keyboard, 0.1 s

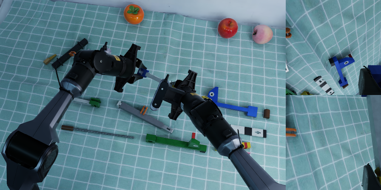R 93 809 394, -21 70 68, 38 -58 72, 18. L -7 820 455, 55 78 29, 39 -55 74, 24. Camera 1022, 0 91 42, 100 0 0

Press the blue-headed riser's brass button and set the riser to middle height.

R> x18 L> d2 r1 s1 x24
